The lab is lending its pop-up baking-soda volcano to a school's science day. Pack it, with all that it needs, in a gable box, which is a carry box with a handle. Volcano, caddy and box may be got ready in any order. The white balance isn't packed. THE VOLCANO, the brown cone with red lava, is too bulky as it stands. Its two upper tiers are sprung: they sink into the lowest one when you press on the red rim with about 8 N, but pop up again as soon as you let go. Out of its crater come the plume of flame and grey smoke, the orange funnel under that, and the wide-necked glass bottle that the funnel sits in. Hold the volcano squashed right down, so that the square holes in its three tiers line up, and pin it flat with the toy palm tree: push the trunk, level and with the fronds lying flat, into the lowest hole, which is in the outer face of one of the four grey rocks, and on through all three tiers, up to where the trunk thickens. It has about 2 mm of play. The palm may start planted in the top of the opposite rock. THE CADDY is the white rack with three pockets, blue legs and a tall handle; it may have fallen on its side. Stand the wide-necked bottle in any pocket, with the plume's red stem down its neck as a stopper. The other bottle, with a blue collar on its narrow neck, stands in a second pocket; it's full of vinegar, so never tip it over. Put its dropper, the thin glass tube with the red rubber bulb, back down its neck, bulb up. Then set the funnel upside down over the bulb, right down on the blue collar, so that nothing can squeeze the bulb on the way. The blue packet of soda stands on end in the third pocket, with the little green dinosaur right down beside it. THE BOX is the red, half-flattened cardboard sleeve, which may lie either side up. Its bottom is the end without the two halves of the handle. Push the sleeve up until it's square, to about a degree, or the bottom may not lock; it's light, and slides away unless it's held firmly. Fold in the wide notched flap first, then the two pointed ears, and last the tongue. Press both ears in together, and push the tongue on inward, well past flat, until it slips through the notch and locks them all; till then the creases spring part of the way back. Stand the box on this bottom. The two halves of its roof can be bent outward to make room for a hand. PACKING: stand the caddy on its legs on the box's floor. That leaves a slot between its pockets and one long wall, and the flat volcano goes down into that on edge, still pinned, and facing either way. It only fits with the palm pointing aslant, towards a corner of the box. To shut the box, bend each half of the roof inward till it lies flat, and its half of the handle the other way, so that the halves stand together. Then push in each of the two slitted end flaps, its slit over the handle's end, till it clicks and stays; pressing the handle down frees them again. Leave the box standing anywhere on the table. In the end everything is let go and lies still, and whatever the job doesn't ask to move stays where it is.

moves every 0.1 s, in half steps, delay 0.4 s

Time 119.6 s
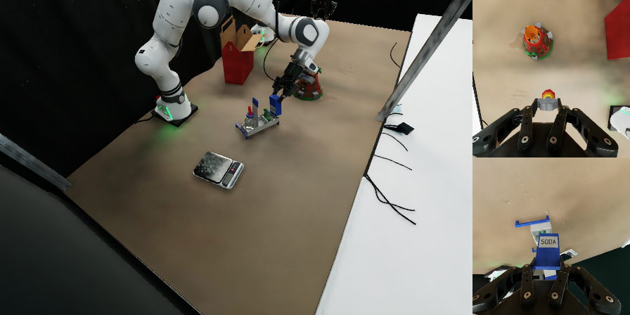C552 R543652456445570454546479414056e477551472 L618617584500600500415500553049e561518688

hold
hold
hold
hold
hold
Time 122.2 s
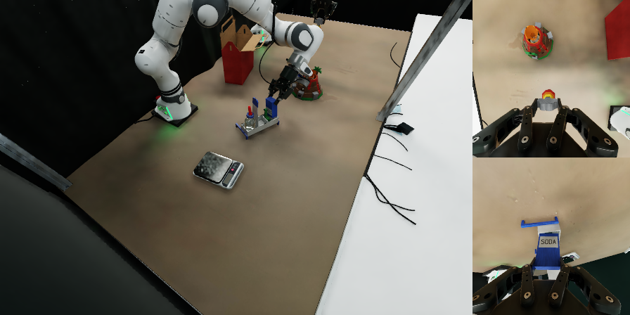C552 R539658459445570455550484415056e477551471 L618617584500600500415500553049e561518688

R505504496508500504490
R503504497505500503490
R502508499506500504490
R503510497506500504490
R503514495
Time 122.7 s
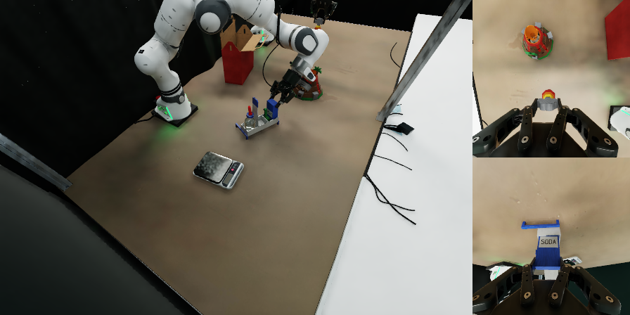C552 R541661457441571462550495414056e479555469 L618617584500600500415500553049e561518688

R501512497503500501490
R502510499
R502514499
R502514499
R500514500
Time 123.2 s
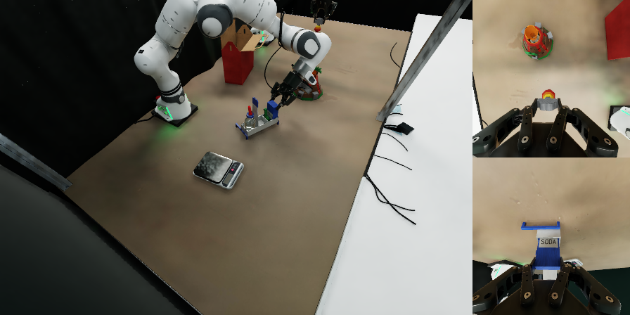C552 R541663456439571464550500413056e481557468 L618617584500600500415500553049e561518688

R501508497
hold
hold
hold
hold
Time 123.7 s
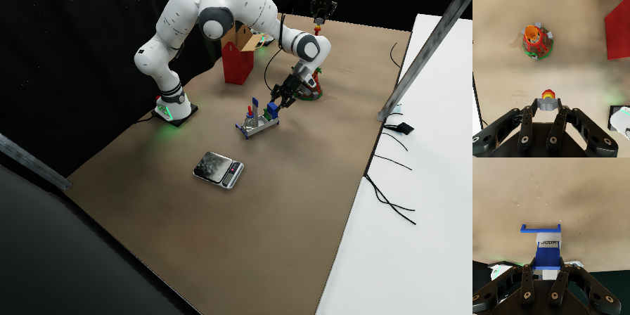C552 R541666456438571465550501413056e482559468 L618617584500600500415500553049e561518688

R500500500499500498514
R500500500499500498514
R498500501500500500514
R500500500500500500508
hold
hold
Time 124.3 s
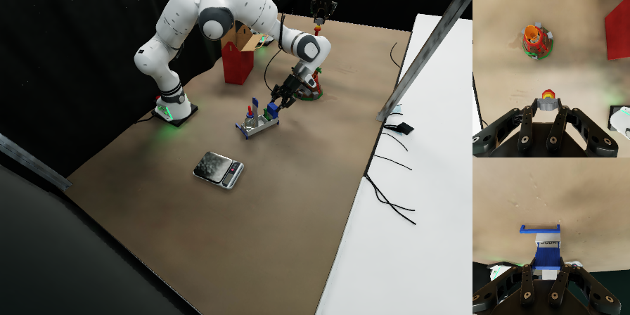C552 R541666456439571465550500413059e482559468 L618617584500600500415500553049e561518688

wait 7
R518480511
R536458520
R531448519504492499460
R514454512506486498460
R490466495508476493460
R481468485511468488467
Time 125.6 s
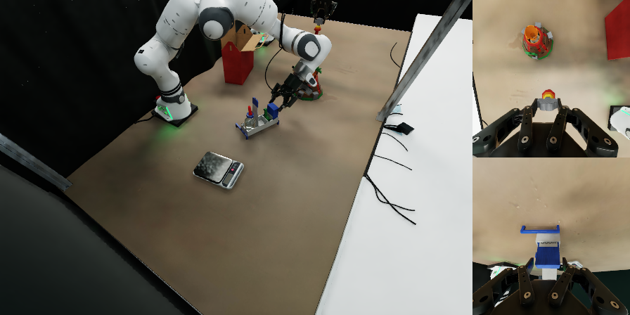C552 R542665457439571465550500413070e482559468 L618617584500600500415500553049e561518688

R470470485512466486477
R470472485512466486487
R474474485513466487500
R472474484513466487500
R472472484513466489500
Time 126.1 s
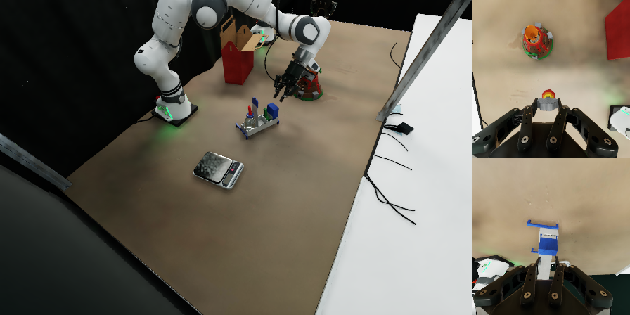C552 R546653458452577459566502425032e474548469 L618617584500600500415500553049e561518688

R472470486513466489500
R474472490517466493500
R473472488517466494500
R472472486518468496500
R473472488520466496500
